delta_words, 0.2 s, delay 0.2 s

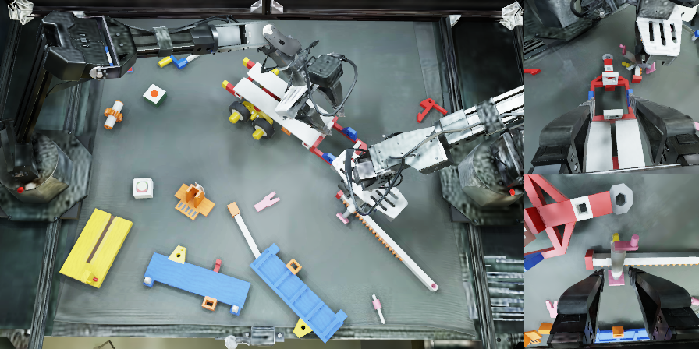R 195 944 300, 1 100 1, 69 0 -73, 29. L 143 867 441, 64 59 -49, -60 -2 -80, 43. Camera 993, 0 93 35, 100 0 0

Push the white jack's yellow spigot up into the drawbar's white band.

R right 2 down 7 tipaway 0 close 1 L right 0 tipaway 0 open 1
